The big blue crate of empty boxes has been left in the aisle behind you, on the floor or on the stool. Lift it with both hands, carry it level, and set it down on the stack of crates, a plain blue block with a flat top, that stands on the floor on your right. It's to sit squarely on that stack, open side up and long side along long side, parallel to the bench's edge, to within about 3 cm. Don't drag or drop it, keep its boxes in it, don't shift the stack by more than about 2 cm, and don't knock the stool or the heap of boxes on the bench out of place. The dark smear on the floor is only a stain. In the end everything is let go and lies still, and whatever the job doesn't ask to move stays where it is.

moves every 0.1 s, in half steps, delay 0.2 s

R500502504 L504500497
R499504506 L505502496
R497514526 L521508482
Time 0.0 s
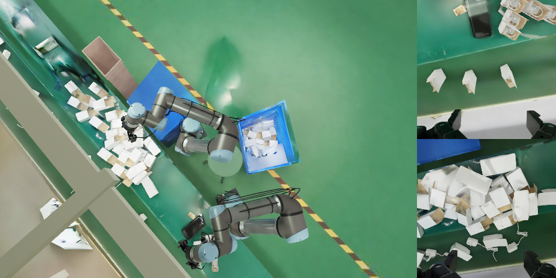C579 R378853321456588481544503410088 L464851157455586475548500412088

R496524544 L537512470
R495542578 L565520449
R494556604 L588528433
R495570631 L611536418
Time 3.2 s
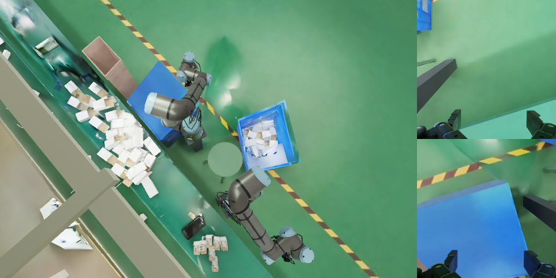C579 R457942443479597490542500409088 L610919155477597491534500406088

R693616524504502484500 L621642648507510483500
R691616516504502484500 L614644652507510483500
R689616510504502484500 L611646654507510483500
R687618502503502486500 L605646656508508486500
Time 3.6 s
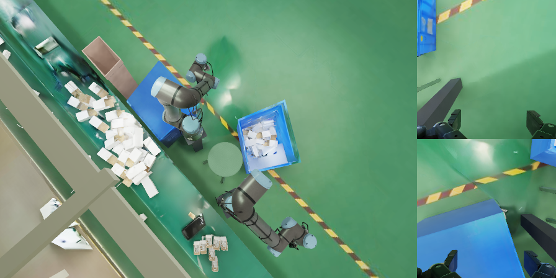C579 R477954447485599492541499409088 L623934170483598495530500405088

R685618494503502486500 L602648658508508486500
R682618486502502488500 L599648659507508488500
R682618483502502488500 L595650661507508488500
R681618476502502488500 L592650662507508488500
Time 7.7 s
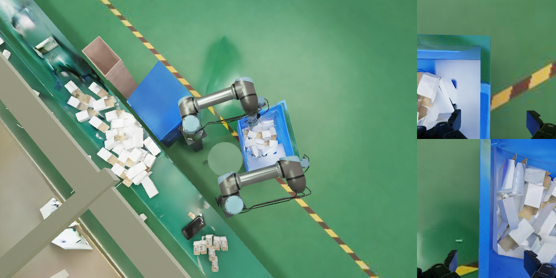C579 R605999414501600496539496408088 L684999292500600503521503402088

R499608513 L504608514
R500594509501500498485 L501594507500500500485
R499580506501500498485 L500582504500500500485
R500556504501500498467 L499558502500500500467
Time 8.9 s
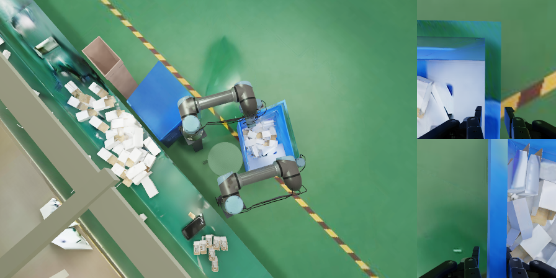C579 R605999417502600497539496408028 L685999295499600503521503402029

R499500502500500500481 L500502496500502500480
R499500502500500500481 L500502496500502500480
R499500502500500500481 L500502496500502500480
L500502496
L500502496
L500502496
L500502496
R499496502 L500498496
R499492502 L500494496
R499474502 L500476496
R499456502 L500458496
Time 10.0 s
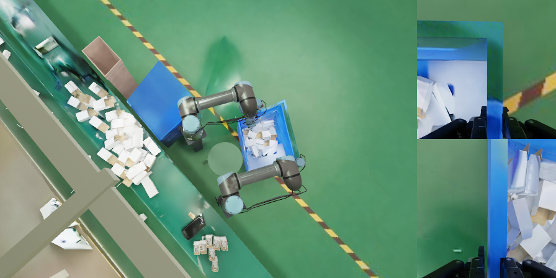C579 R605999417502600496539496408020 L684999296499600504521504402020

R502428501 L502430497
R508406502 L510406499
R508394502 L510394499
R505390503 L508390498
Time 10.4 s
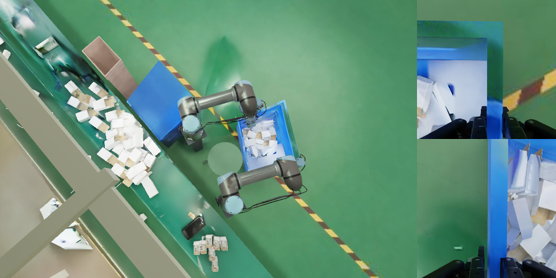C579 R604999416501600496539496408020 L683999296499600504521504402020

R505408503 L508408498
R505428503 L508428498
R505452503 L508452498
R505468503 L508470498
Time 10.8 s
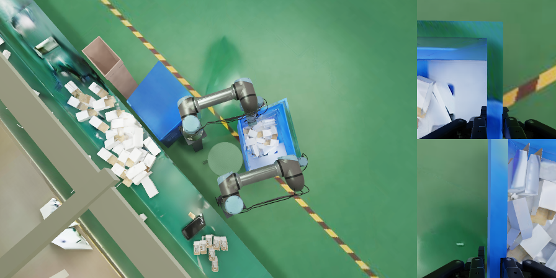C579 R605999416501600496539496408020 L683999296499600504521504402020

R505480503 L508480498
R505486503 L508486498
R505490503 L508490498
R505492503 L508492498
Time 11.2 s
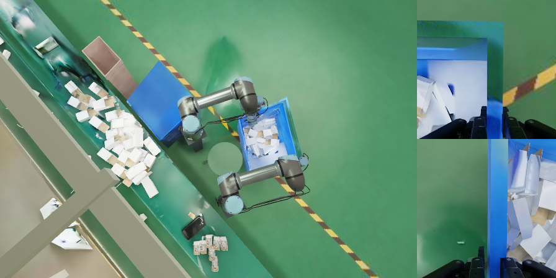C579 R605999416501600496539496408020 L683999296499600504520504402020

R505492503 L508492498
R505492503 L508492498
R505488503 L508488498
R505484503 L508484498
R505462503 L509462500
R504442505 L509442500
R499406513 L509406512498498499490
R497374521503498499490 L510374524
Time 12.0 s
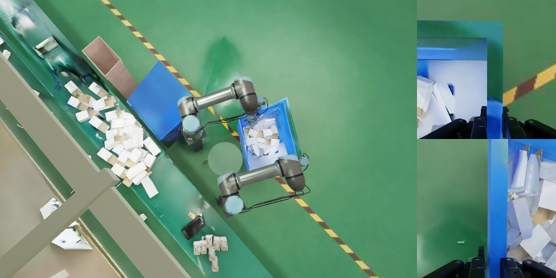C579 R605999416501600496539496408020 L683999296499600504520504402020

R486348541503494499490 L510348552499494497490
R477330558503492499490 L511330575499492497490
R463328578501488498490 L510326604501490498490
R454330594501486498490 L507328626501488498490
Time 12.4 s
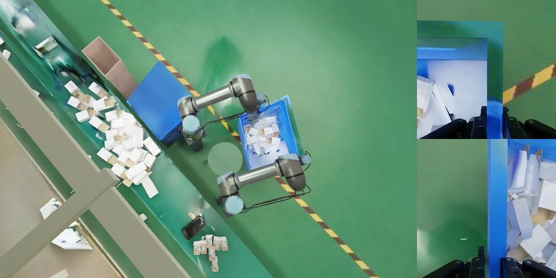C579 R604999419501600497539496408020 L684999299498600503522504402020

R443338606501486498490 L504338644501486498490
R435346615501484498490 L503344658501484498490
R428354620501484498490 L495352667501484498490
R422360626501484498490 L488356672499484497490
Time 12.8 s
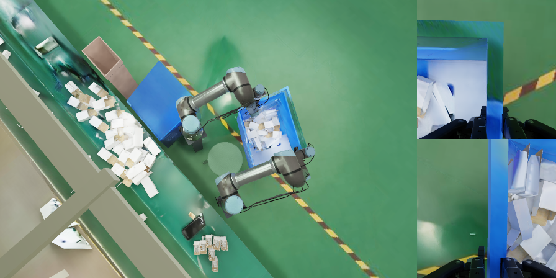C579 R599999429502600497544496410020 L684999313498600503526504404020

R414364628501484498490 L479362676499484497490
R408368632501484498490 L471366679499486497490
R400372632500486500490 L458370676499486497490
R393376633500486500490 L449372676501486498490
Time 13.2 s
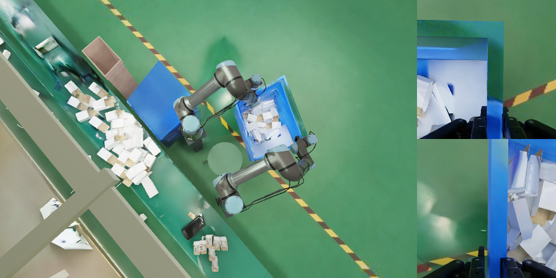C579 R589999443502600497550496413020 L682999333498600503533504406020

R384380632500488500490 L437376673501488498490
R379382634501488498490 L428378673501488498490
R372384634503488499490 L417380671501490498490
R365386633503490499490 L408382668501490498490
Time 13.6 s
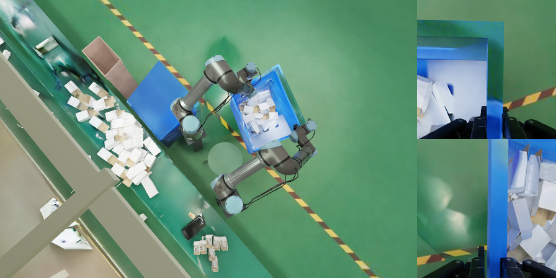C579 R577994459502600496555496416020 L676995354498600503538504408020

R360390630503490499490 L397386662501492498490
R354392629503490499490 L388390658501492498490
R349396626503492499490 L380392653501492498490
R344398626501492498490 L373394649501494498490
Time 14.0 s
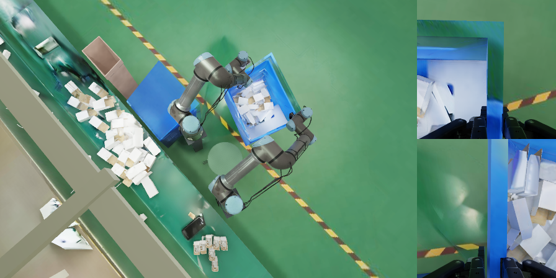C579 R559980476502600497559496419020 L663981376497600503543504410020

R339400623501494498490 L365398642501494498490
R335404618501494498490 L358400638501494498490
R331406614503494499490 L352404632
R327408612 L348406628
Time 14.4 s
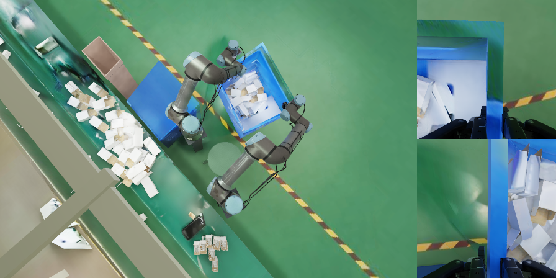C579 R540969491502600496561496421020 L647970394497600502545503411020

R323412607 L343410620502496497490
R318416604503496499490 L336416616
R314420597 L331422609501496498490
R312422594 L327426604
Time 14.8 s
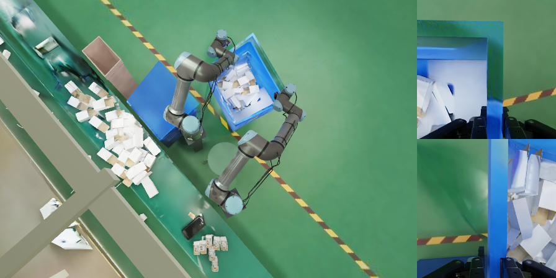C579 R522960502502600497562496422020 L631961407498600503547503412020

R307426586503496499490 L323430598
R304428583 L319434593501496498490
R299432575503496499490 L314438586
R296438569 L312442580
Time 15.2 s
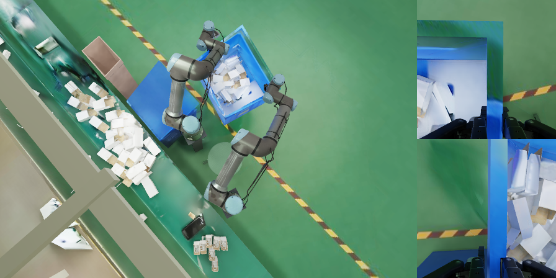C579 R499952513503600497563496423020 L610953420498600503548503412020

R292446560502494501490 L308448571501496498490
R290450552 L307452566
R287456541502494501490 L306458556500494500490
R285460531502494501490 L303462548
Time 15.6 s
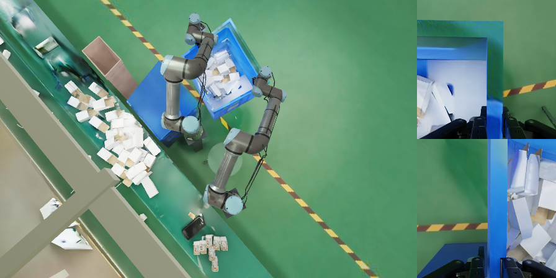C579 R475945521503600497565496424020 L587946430498600503549503413020

R283464518503494499490 L303466536500494500490
R283468506503494499490 L303470527500494500490
R282472492503494499490 L305474516501494498490
R282474480500492500490 L308476507501492498490
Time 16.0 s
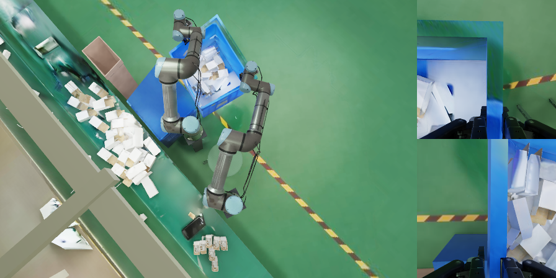C579 R449941525503600497566496425020 L563942436498600502551503414020

R285478466500492500490 L312480495501492498490
R287482454500490500490 L315482486501492498490
R291486440502490501490 L321482475503492499490
R294490430502490501490 L323486467503490499490
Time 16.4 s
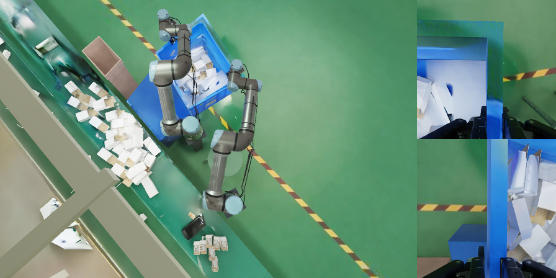C579 R423939523503600497568496427020 L540941437498600502554503416021

R296492418502490501490 L328488458503490499490
R300494411502490501490 L333490454502490501490
R303498401502490501490 L338492446502490501490
R307500394502490501490 L343496441502490501490
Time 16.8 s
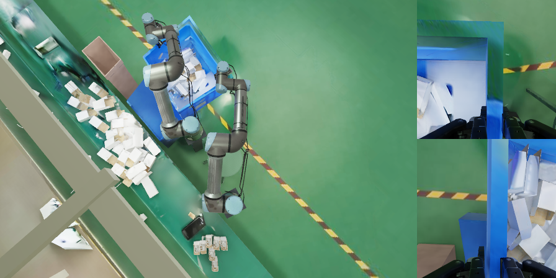C579 R399938515503600497571496430020 L518940433498600502557503418021

R312504385502488501490 L347500434502490501490
R315504380502488501490 L349502429503488499490
R320508376502488501490 L354506425501488498490
R324512371502488501490 L356510421501488498490
